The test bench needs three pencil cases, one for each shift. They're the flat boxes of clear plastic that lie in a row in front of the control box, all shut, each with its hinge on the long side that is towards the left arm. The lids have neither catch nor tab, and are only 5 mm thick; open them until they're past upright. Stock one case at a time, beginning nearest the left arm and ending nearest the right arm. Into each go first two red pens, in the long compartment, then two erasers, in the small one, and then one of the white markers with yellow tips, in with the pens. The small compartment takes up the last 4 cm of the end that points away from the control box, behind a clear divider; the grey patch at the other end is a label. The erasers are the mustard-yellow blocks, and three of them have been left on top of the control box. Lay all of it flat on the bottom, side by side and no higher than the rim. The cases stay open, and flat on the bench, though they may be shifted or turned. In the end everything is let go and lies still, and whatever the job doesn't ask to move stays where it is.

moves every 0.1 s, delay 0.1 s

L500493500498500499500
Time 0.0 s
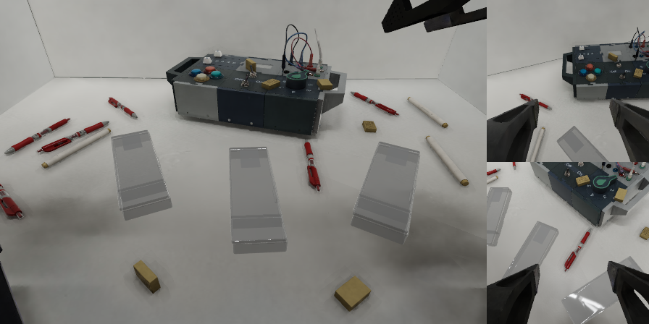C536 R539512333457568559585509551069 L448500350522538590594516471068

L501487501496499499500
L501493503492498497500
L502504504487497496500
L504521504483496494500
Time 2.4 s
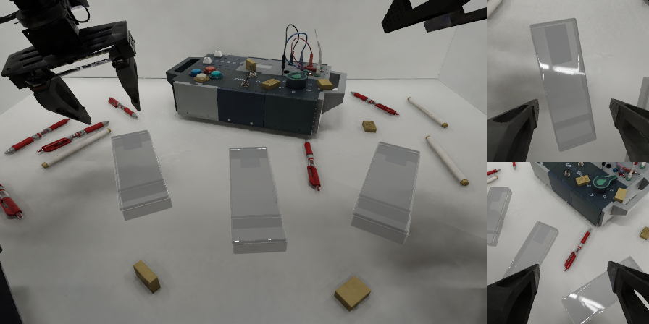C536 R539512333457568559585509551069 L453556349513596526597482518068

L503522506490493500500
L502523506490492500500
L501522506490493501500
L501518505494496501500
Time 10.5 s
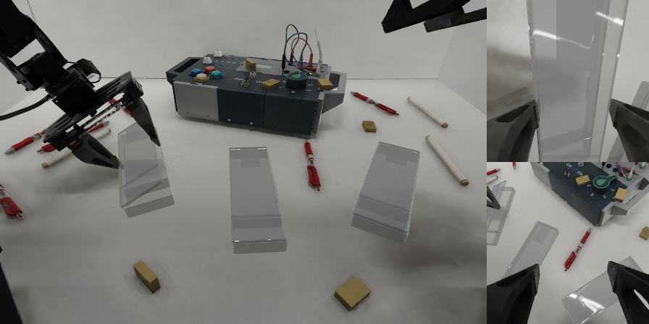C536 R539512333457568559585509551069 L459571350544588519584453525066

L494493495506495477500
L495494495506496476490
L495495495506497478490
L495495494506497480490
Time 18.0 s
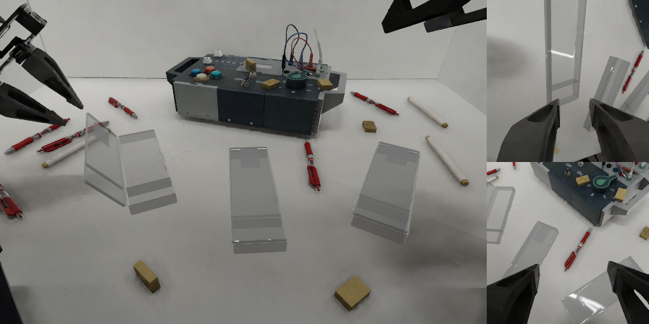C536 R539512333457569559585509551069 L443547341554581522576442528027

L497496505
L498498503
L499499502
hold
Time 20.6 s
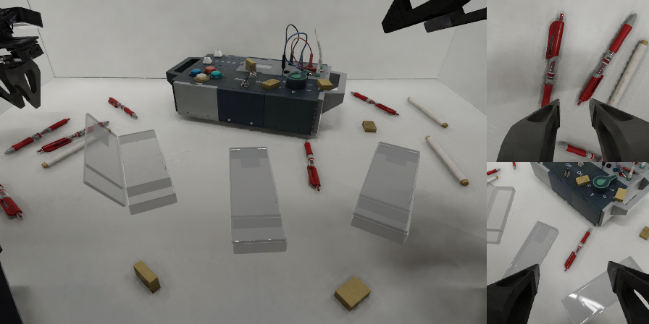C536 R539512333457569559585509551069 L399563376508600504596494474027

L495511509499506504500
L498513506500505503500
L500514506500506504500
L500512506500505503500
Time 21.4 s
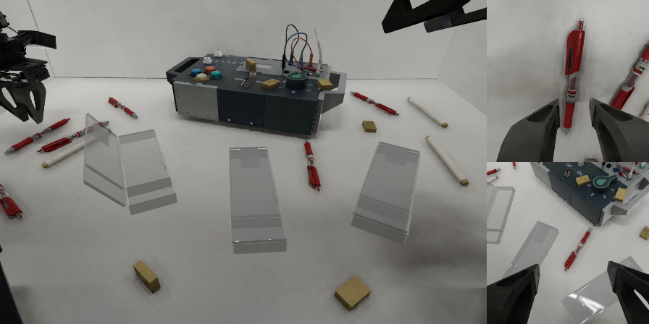C536 R539512333457569559585509551069 L395572378502600501594498467027

L501506506501503502500
L502504505500503502500
L503502504
L503499503
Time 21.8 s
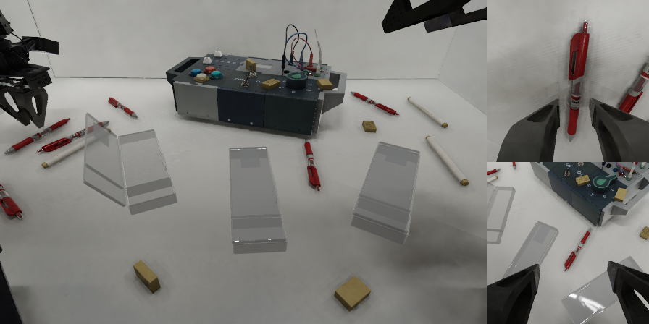C536 R539512333457569559585509551069 L395574378501600501594500465027

L504498504
L503498503
L503498503
L503499503
L501499502
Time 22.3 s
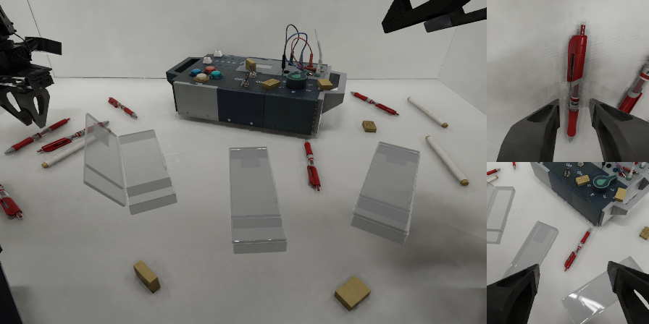C536 R539512333457569559585509551069 L395574379500600501593500464027

L500499501
L500499501
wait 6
L500506498500501500500
L500511497501502500500
L501514495
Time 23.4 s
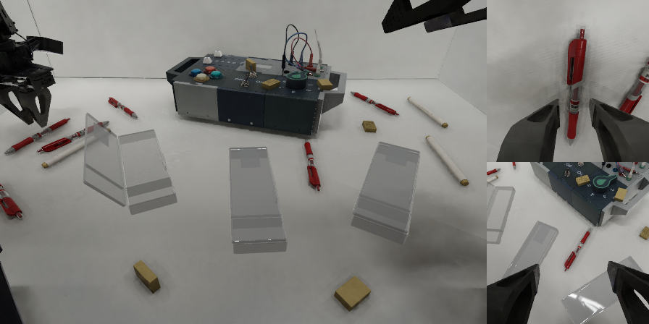C536 R539512333457569559585509551069 L395574380499600503593502463027

L502517492499503499500
L502516491498502499500
L502516492
L502515492
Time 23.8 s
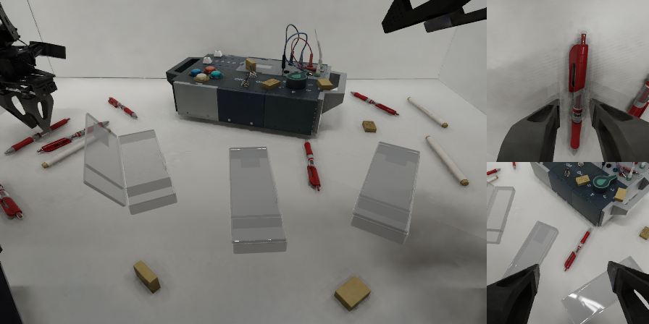C536 R539512333457569559585509551069 L395578380499600505592503461027

L502514492
L502513492
L502512492
L502510492
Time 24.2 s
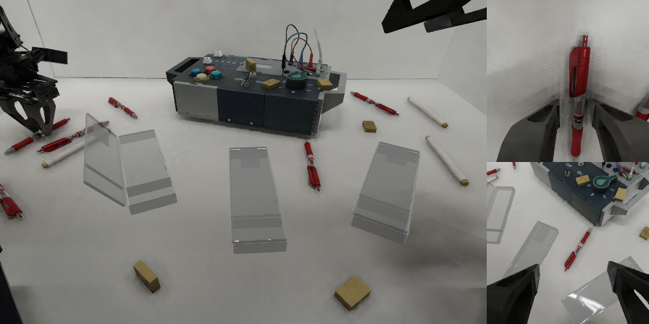C536 R539512333457569559585509551069 L395580380499600505592503461027

L502508492
L502506492
L502506492
L501505494
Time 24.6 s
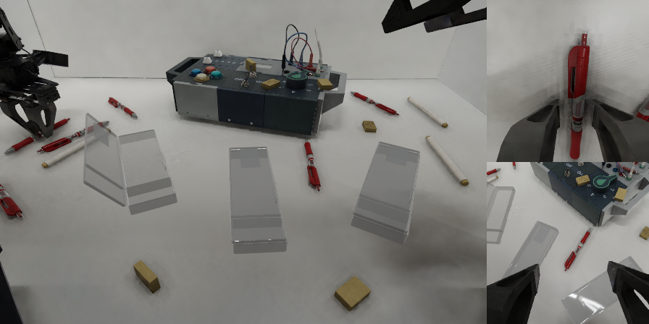C536 R539512333457569559585509551069 L395581379499600503592502461027

L500503496
L500501498
hold
hold
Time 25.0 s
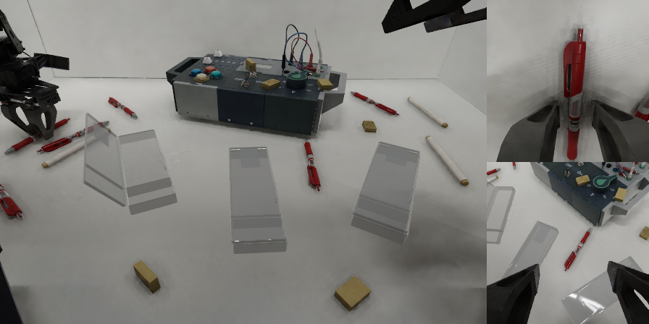C536 R539512333457569559585509551069 L396582378500600503592501461027

hold
L499500500500500500473
L499500500500500500473
L499500500500500500486
L500500499499499500491
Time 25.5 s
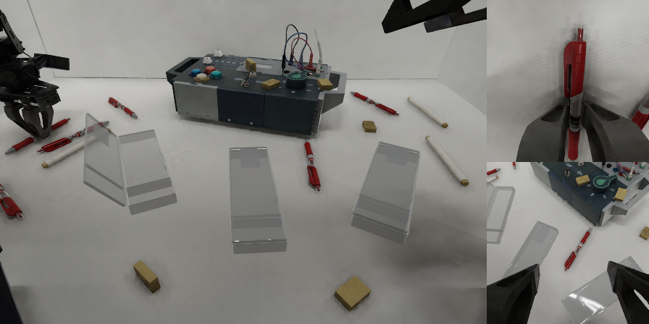C536 R539512333457569559585509551069 L396582378500600503592501461009

L500500500500500500491
L500500500500500500491
L500491500
L501482499
L507466497500496500491
L512452497501492501491
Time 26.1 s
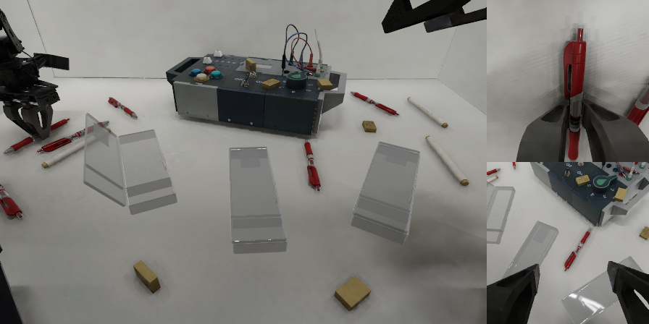C536 R539512333457569559585509551069 L396579377501600500593499462009

L526447492502488501491
L540448487502487501491
L545459485502488501491
L542468485502490501491
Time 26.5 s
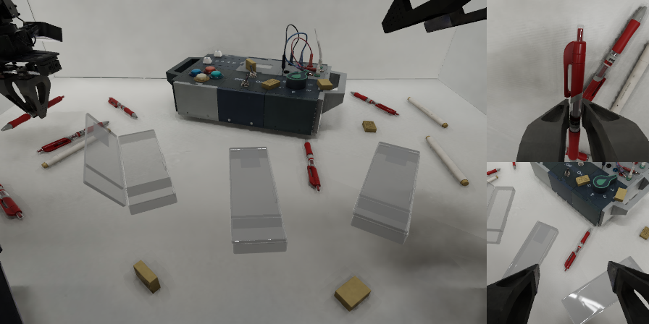C536 R539512333457569559585509551069 L405565373500600501597500477009

L538474486501491500491
L526481490501495500491
L526482490501495500491
L529481488501492501491
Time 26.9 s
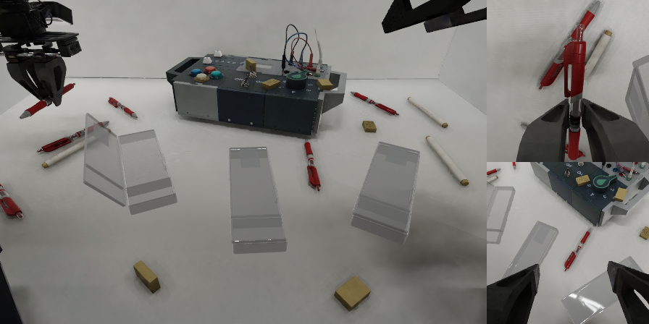C536 R539512333457569559585509551069 L417557368500600500599500489009

L536478486501491500491
L528483490501495500491
L529486489501494500491
L532487487501491501491
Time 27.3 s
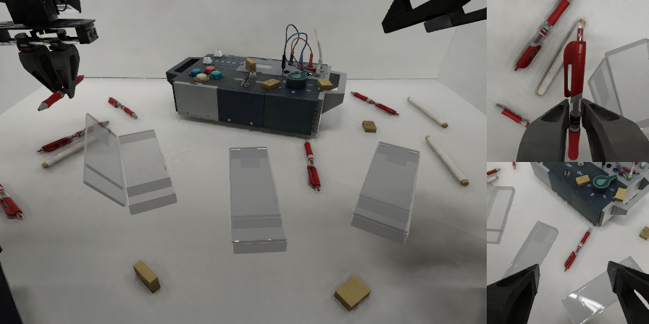C536 R539512333457569559585509551069 L427552364500600501600500500009

L539485484501491501491
L528489489501495500491
L523503490501494500491
L523517489501491500491
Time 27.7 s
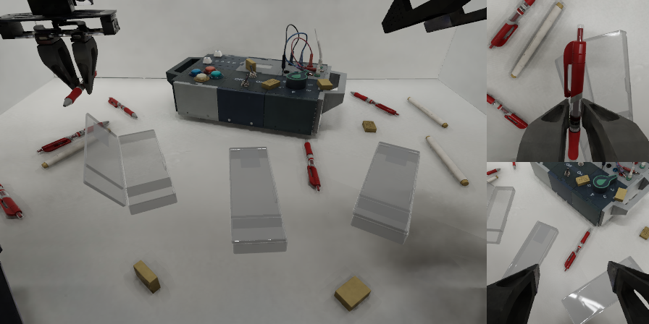C536 R539512333457569559585509551069 L438550360499600501599501511009

L529526487501490500491
L522520490500495501491
L518525491499495501491
L517531491499493501491
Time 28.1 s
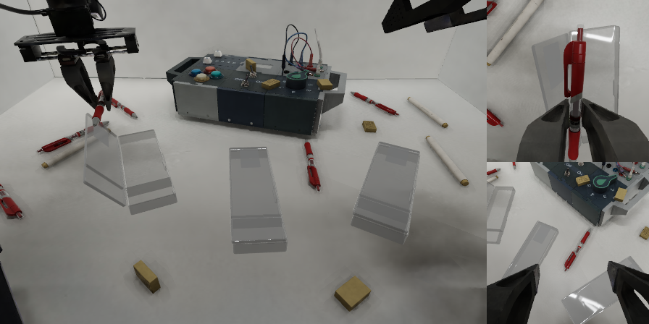C536 R539512333457569559585509551069 L445556357499600502598500522009

L520535490499492500491
L516527491500495500491
L511525493500497500491
L506524495499497500491
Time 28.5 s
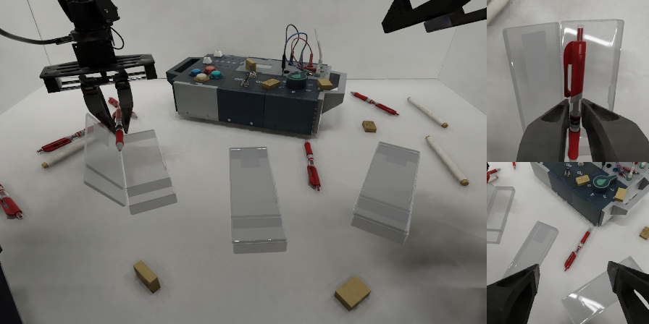C536 R539512333457569559585509551069 L450566355499600502595500530009

L505523495
L505519495499498501491
L504516495
L504514496499499501491
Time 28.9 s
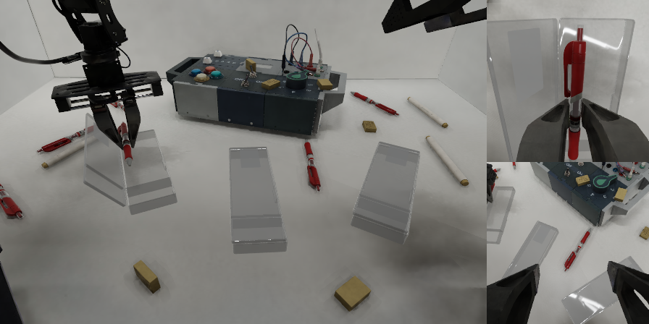C536 R539512333457569559585509551069 L451572355499600502594500533009

L503512496
L503512496
L503511496500500500491
L503511496
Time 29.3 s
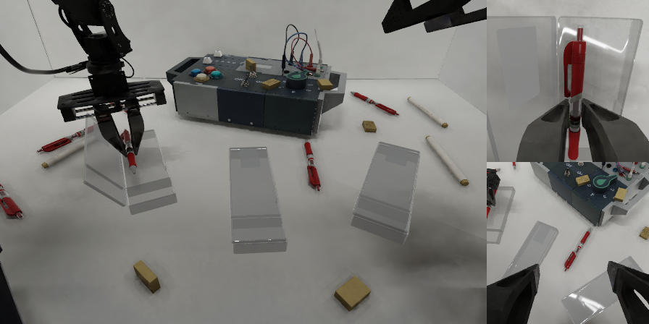C536 R539512333457569559585509551069 L452576355499600502594501535009

L503508496
L503505496
L503503496
L502503497
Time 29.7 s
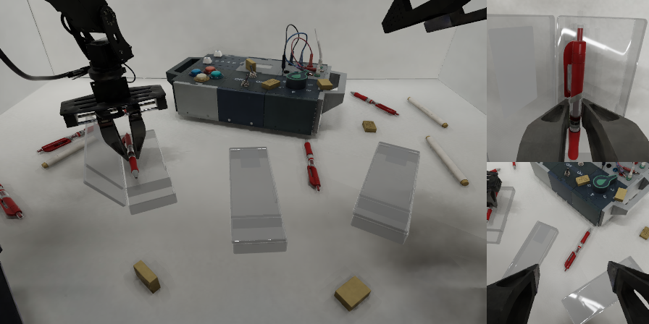C536 R539512333457569559585509551069 L452577355499600502594500535009

L502503496
L502502496
L501501498
hold
hold
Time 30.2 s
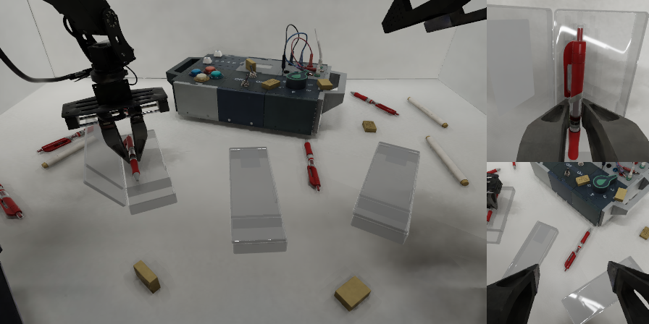C536 R539512333457569559585509551069 L453578354499600501594501535009

hold
hold
L500500500500499500514
L500500500500499500507
L500499501500500500505
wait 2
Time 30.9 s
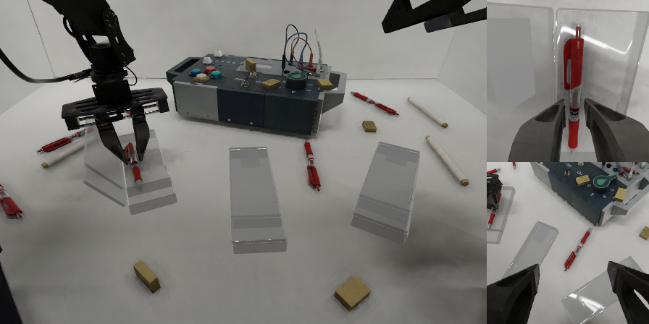C536 R539512333457569559585509551069 L453578353499600501594501535017

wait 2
L498487502
L497475503
L492461510501508500500
L487454516502515499500
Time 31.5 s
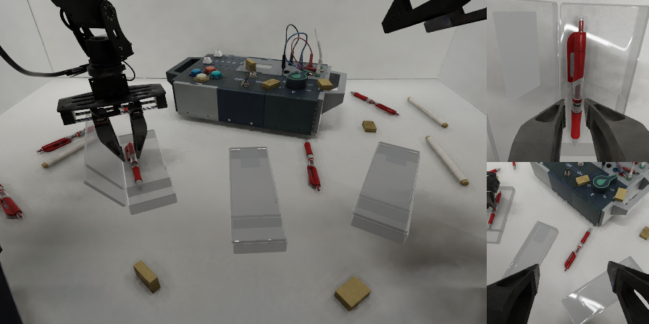C536 R539512333457569559585509551069 L452572352498600499595502531017

L479450522502520499500
L473449525502520499500
L470459527502519499500
L468468528503518499500
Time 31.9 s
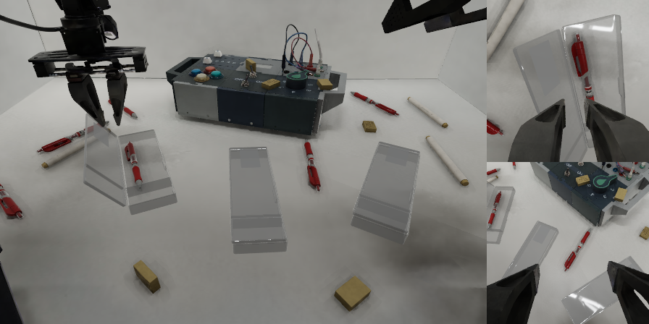C536 R539512333457569559585509551069 L443558357498600499600502504017

L474478523503513499500
L473485525503512499511
L469489528503514499511
L469494527502514499507
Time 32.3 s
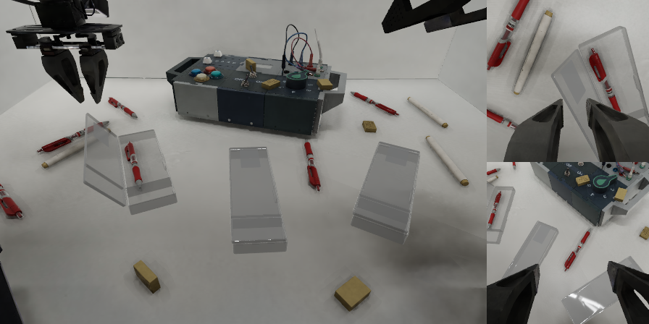C536 R539512333457569559585509551069 L435553363499600500599501486023

L467501525501514500500
L467506526501516500500
L472506523502513500500
L475514520502513499500
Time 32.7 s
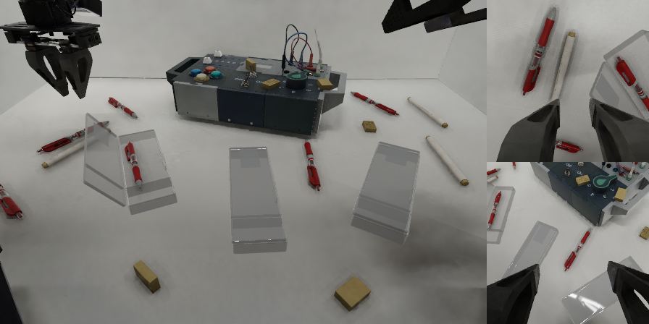C536 R539512333457569559585509551069 L424555370499600500594500467027

L479522519502514499500
L481523518502513500500
L487521513502509500500
L492518510502506500500
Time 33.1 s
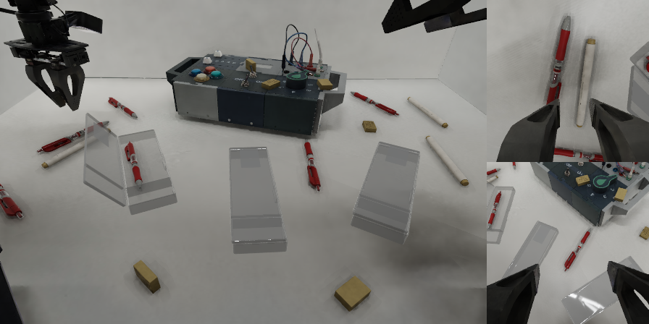C536 R539512333457569559585509551069 L417564374500600499586500449027

L494515509503504500500
L494512508503503500500
L495509507
L495507506502501500500
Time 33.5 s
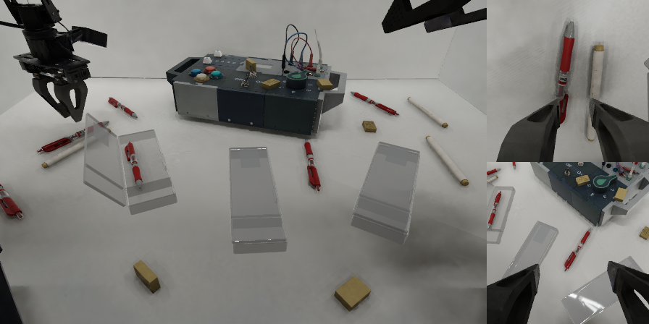C536 R539512333457569559585509551069 L416570376500600501584500445027

L496506505
L495506505501501500500
L495506505501501499500
L495505505501501500500
